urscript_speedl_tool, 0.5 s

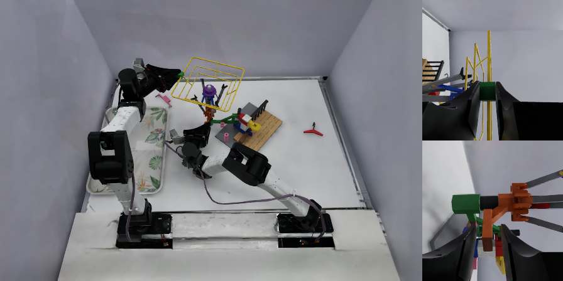R -20 872 573, 18 -1 98, -1 -100 0, 32. L -131 646 668, 66 0 75, 0 -100 0, 18. Camera 959, 0 87 50, 100 0 0

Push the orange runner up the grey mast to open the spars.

speedl(in_tool([0.000, -0.003, 0.001, 0.00, 0.01, -0.02]), a=5) # right
rq_move(158) # right
speedl(in_tool([0.000, 0.001, 0.000, 0.00, 0.00, 0.00]), a=5) # left
rq_move(255) # left
